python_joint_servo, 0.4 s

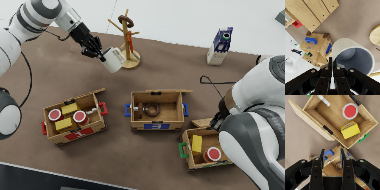R joints 23 -22 3 -130 1 114 147, 417 -199 256, 10 3 -99, -86 50 -8, 34. L joints 2 31 -4 -76 -37 85 -88, 630 270 193, -29 -65 -71, 94 -6 -33, 5. Camera 147 0 880, 44 9 -89, 19 -98 -1
right.servo_j([0.398, -0.387, 0.048, -2.275, 0.012, 1.998, 2.559])
right.gripper.move(0.034)
left.servo_j([0.039, 0.549, -0.072, -1.324, -0.653, 1.487, -1.531])
left.gripper.move(0.005)

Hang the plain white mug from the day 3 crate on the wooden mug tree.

left.servo_j([0.039, 0.542, -0.064, -1.344, -0.701, 1.499, -1.525])
left.gripper.move(0.000)
